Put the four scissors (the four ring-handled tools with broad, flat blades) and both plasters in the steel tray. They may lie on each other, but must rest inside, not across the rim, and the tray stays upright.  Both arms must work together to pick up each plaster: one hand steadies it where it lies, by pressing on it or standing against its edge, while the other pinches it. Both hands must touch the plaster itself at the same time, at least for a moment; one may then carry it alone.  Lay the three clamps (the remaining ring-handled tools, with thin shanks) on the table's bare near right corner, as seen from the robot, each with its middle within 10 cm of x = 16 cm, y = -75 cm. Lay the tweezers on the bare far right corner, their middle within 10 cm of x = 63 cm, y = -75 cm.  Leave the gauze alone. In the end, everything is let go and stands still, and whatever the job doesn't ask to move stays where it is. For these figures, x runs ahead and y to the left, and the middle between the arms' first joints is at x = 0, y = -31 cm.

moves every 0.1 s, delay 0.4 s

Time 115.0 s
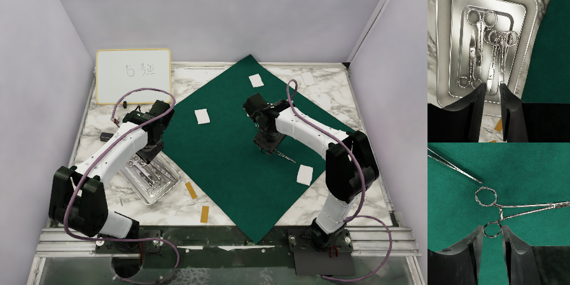C561 R552726367526593525569500428026 L448718355462589526560502580022

R577500453498537492490
R574503452497535492490
R571506452496534492490
R553517460496525493490
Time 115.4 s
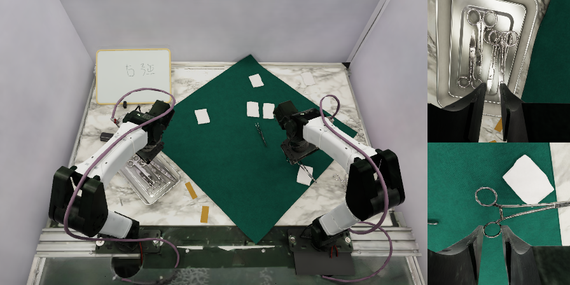C561 R574726357535593515535501406026 L448718355462589526560502580022

R536528469495515493490
R518535479495506495490
R509535490498502496490
R507529495499501496490
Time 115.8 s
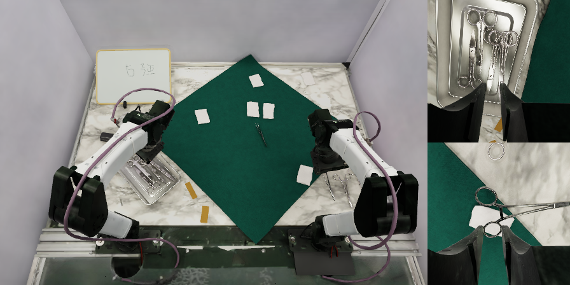C561 R596726347540591501497502400026 L448718355462589526560502580022

R506525496499500496490
R506516495498500496490
R506510494498500496490
R506506492497500496514
